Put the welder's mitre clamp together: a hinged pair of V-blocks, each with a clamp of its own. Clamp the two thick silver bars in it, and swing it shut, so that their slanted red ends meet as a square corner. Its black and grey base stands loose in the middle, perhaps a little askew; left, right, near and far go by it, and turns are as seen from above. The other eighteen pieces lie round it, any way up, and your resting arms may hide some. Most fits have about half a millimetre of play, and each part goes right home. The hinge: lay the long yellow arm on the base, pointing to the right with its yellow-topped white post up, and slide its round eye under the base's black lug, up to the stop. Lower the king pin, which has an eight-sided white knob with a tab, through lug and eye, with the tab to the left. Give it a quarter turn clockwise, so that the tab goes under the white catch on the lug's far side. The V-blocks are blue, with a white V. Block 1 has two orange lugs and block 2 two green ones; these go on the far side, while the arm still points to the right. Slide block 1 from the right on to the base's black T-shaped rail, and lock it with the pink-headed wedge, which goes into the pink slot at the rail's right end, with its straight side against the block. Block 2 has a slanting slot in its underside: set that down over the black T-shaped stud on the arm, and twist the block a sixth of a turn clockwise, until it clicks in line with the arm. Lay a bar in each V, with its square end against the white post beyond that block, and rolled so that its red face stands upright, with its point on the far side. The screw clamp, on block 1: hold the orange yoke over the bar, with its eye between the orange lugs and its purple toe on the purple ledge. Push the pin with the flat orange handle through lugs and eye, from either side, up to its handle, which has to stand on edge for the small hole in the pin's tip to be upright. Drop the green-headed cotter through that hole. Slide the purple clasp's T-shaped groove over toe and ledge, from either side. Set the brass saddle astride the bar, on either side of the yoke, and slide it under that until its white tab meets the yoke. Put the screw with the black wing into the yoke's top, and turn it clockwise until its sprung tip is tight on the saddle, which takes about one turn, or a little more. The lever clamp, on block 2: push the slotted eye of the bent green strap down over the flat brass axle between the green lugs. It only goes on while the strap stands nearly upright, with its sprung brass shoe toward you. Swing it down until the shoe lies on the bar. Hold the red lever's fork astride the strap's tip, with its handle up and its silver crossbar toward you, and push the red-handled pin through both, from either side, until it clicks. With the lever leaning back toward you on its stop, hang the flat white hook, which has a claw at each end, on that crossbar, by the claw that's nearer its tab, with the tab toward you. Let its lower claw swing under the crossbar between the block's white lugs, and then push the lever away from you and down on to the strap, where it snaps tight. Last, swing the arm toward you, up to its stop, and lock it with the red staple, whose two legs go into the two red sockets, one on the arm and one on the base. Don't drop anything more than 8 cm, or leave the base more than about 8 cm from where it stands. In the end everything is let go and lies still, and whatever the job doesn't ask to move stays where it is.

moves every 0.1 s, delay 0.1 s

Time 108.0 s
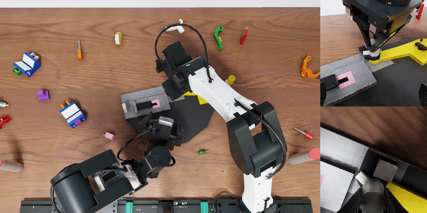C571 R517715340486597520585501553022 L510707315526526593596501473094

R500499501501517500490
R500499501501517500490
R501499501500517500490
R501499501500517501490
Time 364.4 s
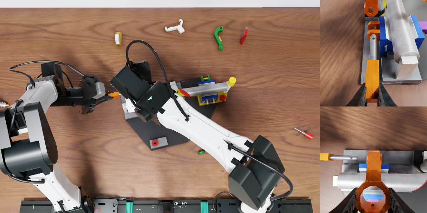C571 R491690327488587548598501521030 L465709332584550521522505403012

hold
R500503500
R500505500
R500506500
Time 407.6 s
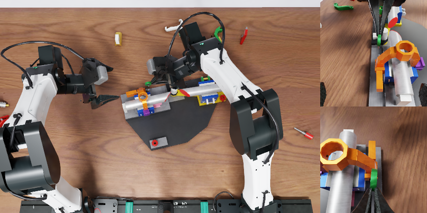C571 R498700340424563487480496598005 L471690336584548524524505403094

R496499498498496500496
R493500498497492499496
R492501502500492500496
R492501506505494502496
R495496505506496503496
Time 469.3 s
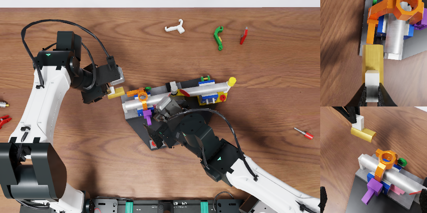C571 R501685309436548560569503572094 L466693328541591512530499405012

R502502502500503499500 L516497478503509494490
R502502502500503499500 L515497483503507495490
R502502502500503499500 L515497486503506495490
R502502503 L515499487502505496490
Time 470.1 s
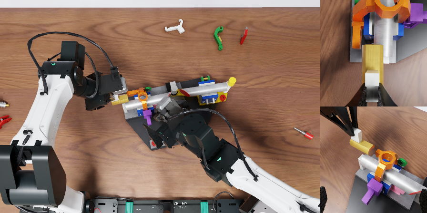C571 R501685309436548560569503572094 L468697326544589511524501403012

R502502502 L512493488501503496490
R503503502 L512493488501502496490
R503503502 L511493488501502496490
R502502503 L511492488501502497490
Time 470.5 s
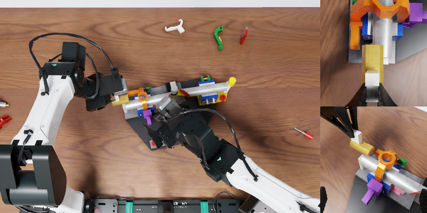C571 R501685309436548560569503572094 L469697325544589511524501403012

R502503503 L511492489501502497490
R503502502 L511492489501502497490
R503503502 L511492489501502497490
R502503502 L511492489501502497490
R502503503 L510492489501502497490
R503503503 L510492489501502497490
R502503502 L510492489501502496490
R502503502 L510492489501502497490
R502503503 L510492489501502497490
R503503503 L510492489501502497490
R503503503 L510492489501502497490
R502503502 L510492489501502497490
R502503502 L509492491501502497490
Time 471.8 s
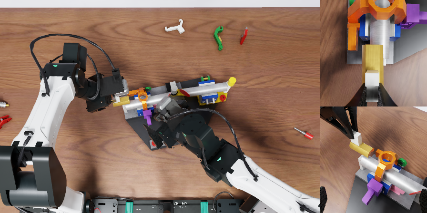C571 R501685309436548560569503572094 L470696324544589511522501402012

R502503503 L506495494
R502503502 L503499496
R502503502 L502501496
R503503503 L501501497
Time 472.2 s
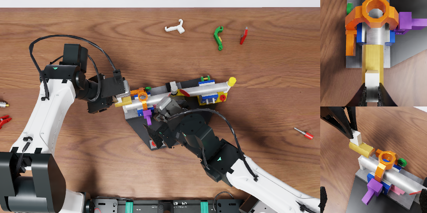C571 R501685309436548560569503572094 L471695323546588512521502402012

R503503503 L501501497
R502503502 L501501497
R502503502 L501501497
R502503503 L504504498
R502503503 L507507498499500498490
R502503502 L509509499
R502503502 L508509500
R503503503 L507508501498500499490
R502503502 L506508501
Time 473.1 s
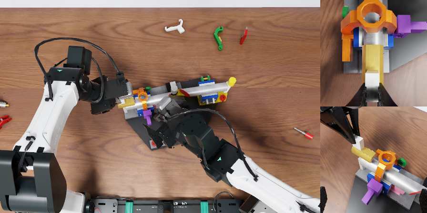C571 R501685309436548560569503572094 L474697323547587512520503402012

R502503502 L507510501497499499490
R502503503 L507512502497499498490
R502503502 L505512500496499499490
R503503502 L503512499496499499490
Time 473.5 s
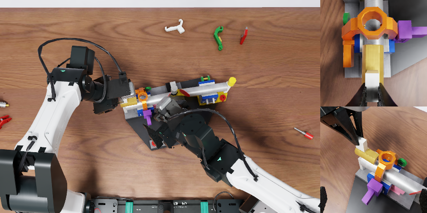C571 R501685309436548560569503572094 L475697324548587513519504402012

R502503503 L501511499496499499490
R502503503 L501510499496499499490
R502503503 L501509499496498500490
R502503502 L500509500496498500490
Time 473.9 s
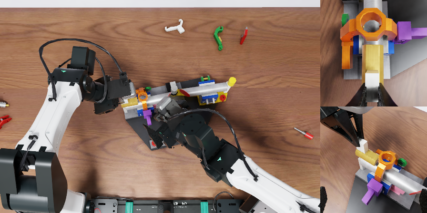C571 R501685309436548560569503572094 L476697324549586513519504402012

R502503502 L500510500496499500490
R502503502 L500510500496499500490
R502503502 L500509500496499500490
R502503502 L500509500497499500490
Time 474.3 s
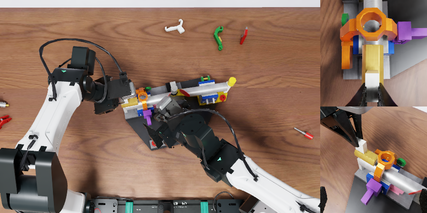C571 R501685309436548561570503571094 L476698324549587512519503402012

R502503502 L500509500497499500490
R502503502 L500509500497499500490
R502503502 L500509500497499500490
R501503501 L500509499497499500490
R501503501 L500508499497499500490
R500503500 L500505499
R500503500 L500503500
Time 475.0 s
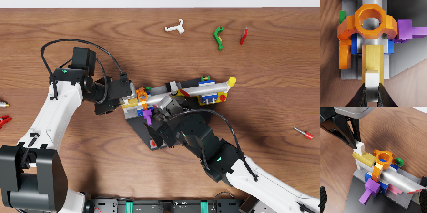C571 R502685310437548562571502570094 L476699324548587511520502402012

R500502500 L500503500
R500503500 L500503500
R500503500 L500503500
R500503499 L500503500
R500503499 L500502500
R500503499
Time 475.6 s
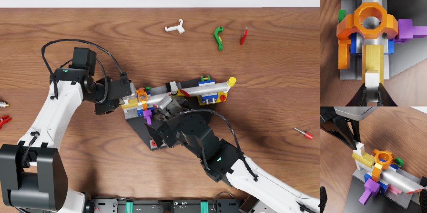C571 R502685310437548562571502570094 L476700324548587511520501402012

R500503499
R500503499
R499502500
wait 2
L504500501
L508501502
L511501502
L511501502
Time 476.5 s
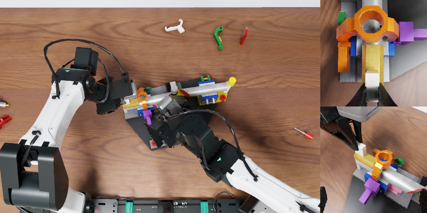C571 R502686310438548562571502570094 L478700324549587510520501402012

L510500503
L510500504
L510499504
L509499504
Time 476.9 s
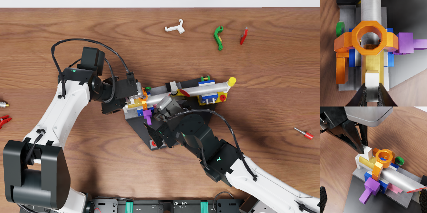C571 R502686310438549561571502570094 L481701324549586511520501402012

L507499504
L507502503498499501490
L508504502
L508505501498500502490
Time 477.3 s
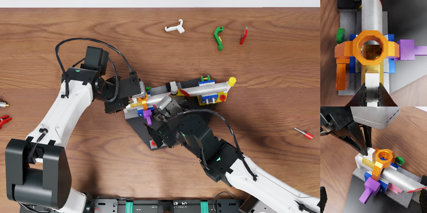C571 R502686310438549561571502570094 L483701325549586511521501402012

L506505499498500502490
L504505499498501502490
L502505499498501502490
L502505499498501502490
